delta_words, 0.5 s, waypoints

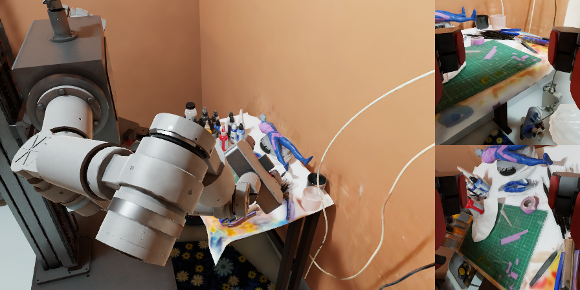R 136 683 794, 20 51 84, 60 61 -52, 106. L -163 780 921, 93 13 -34, -35 5 -93, 106. Camera 884, 0 62 79, 100 0 0

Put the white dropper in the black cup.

R left 27 down 38 away 40 tipaway 4 ccw 14 tipright 10 L left 59 down 16 away 49 tipnear 1 ccw 6 tipright 2 close 1
